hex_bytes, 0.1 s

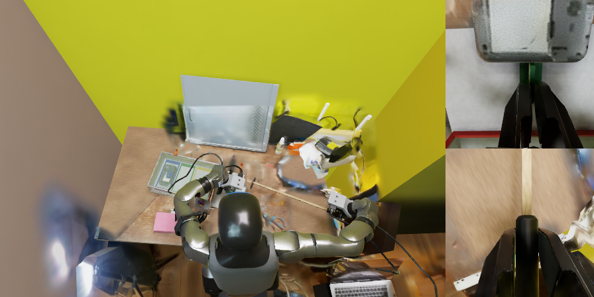R 410 1058 315, -39 90 19, 44 1 90, 18. L -1 1125 438, 21 97 -7, -28 -1 -96, 4. Camera 1156, -2 87 50, 100 2 0

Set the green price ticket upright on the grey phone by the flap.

800800800800800800FFF7F68027D1800800800FFF
